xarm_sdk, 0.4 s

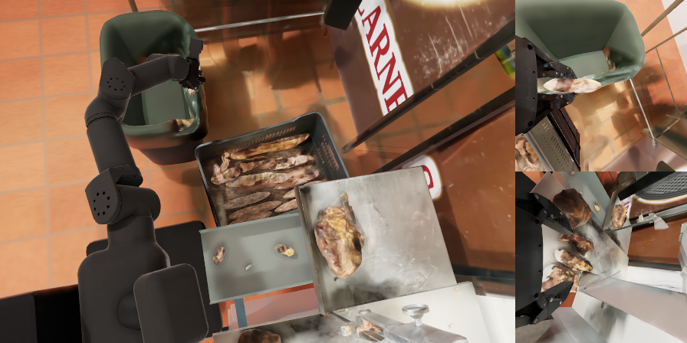R 266 -442 148, 76 30 -58, 37 -93 1, 108. L 183 789 -159, 4 39 -92, 94 -32 -9, 31. Camera 194 59 1148, 13 23 -96, 98 -18 9
right.set_servo_cartesian([266.1, -442.2, 147.6, 179.2, -54.8, 22.6])
right.set_gripper_position(850)
left.set_servo_cartesian([183.1, 788.5, -158.6, -174.3, -22.6, 69.1])
left.set_gripper_position(245)

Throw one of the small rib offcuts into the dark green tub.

left.set_servo_cartesian([-16.0, 816.9, -226.1, -162.2, -21.9, 72.0])
left.set_gripper_position(0)
